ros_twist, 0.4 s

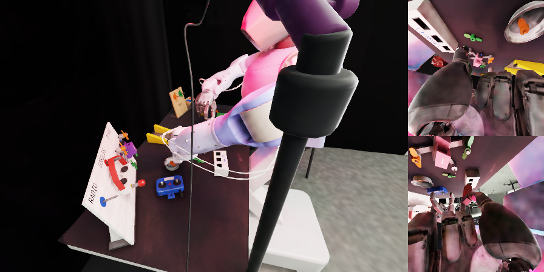R 328 16 157, -13 54 -83, -57 -73 -38, 17, tips -48 -76 197, -46 -102 197, -28 -75 101, -8 -76 93, 11 -84 84. L 402 181 90, -5 -31 -95, 73 -66 18, 75, tips -58 53 197, -57 142 197, -28 79 96, -7 80 91, 13 87 82. Camera 236 816 597, 12 -82 -55, -99 -15 0

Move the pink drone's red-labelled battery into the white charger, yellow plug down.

right_twist: {linear: {x: -0.022, y: 0.043, z: -0.015}, angular: {x: -0.20, y: -0.18, z: 0.22}}
right_gripper: {position: 0.010}
right_thumb: {thumb_x: 0.000, thumb_y: 0.000, thumb_z: 0.000}
right_index: {index_x: 0.000, index_y: 0.000, index_z: 0.000}
right_middle: {middle_x: 0.000, middle_y: 0.000, middle_z: 0.000}
right_ring: {ring_x: 0.000, ring_y: 0.000, ring_z: 0.000}
right_little: {little_x: 0.000, little_y: 0.000, little_z: 0.000}
left_twist: {linear: {x: 0.011, y: 0.055, z: -0.003}, angular: {x: 0.19, y: -0.19, z: -0.14}}
left_gripper: {position: 0.084}
left_thumb: {thumb_x: -0.002, thumb_y: -0.005, thumb_z: -0.001}
left_index: {index_x: -0.003, index_y: 0.006, index_z: -0.001}
left_middle: {middle_x: 0.000, middle_y: 0.000, middle_z: 0.000}
left_ring: {ring_x: 0.000, ring_y: 0.000, ring_z: 0.000}
left_little: {little_x: 0.000, little_y: 0.000, little_z: 0.000}
